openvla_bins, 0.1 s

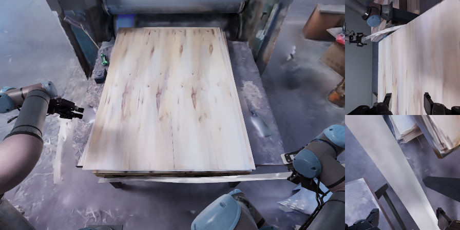R 521 247 827, 0 59 81, -49 70 -51, 88. L -457 -8 941, 89 26 37, -45 50 74, 53. Camera 1016, -1 -56 -83

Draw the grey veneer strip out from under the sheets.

128 128 128 128 128 128 137 149 137 121 126 114 136 206
